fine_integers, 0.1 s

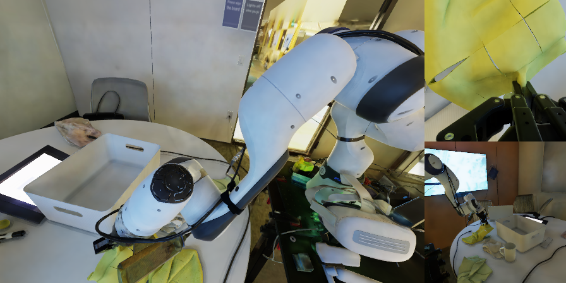R 675 339 128, 47 -6 -88, 58 78 26, 9. Camera 450 553 637, 6 -85 -53, -98 -15 14
67518,33877,12774,9037,24926,1457,869

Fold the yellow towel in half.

63208,29759,19119,10851,25839,1099,5
